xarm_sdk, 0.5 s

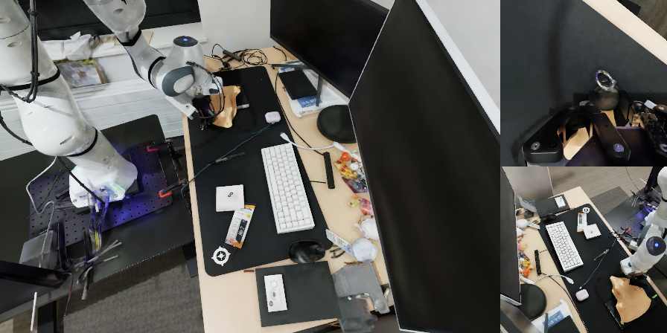R 371 101 20, -1 -1 -100, -35 94 -1, 35. Camera 260 -569 766, 21 46 -86, 90 -43 -1
arm.set_servo_cartesian([371.3, 100.8, 19.8, -179.6, -0.7, -159.8])
arm.set_gripper_position(336)

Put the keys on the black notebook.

arm.set_servo_cartesian([373.1, 101.7, 76.6, -179.7, 0.2, -160.0])
arm.set_gripper_position(2)
